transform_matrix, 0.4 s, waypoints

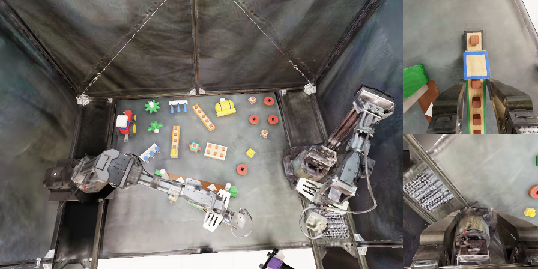R -164 -354 215, 0 0 -100, 56 83 0, 47. L -182 -65 43, -14 -21 -97, -87 50 1, 31. Camera -276 10 1033, 42 -2 -91, -5 -100 0
right matrix: -0.828 0.560 0.002 -0.164 0.560 0.828 0.004 -0.354 0.000 0.004 -1.000 0.215; gripper: 0.047
left matrix: -0.480 -0.866 -0.139 -0.182 -0.840 0.499 -0.214 -0.065 0.255 0.014 -0.967 0.043; gripper: 0.031

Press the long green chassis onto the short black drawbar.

right matrix: -0.827 0.562 0.003 -0.164 0.562 0.827 0.004 -0.354 0.000 0.004 -1.000 0.215; gripper: 0.048
left matrix: -0.484 -0.866 -0.127 -0.179 -0.846 0.500 -0.185 -0.060 0.223 0.018 -0.975 0.030; gripper: 0.000
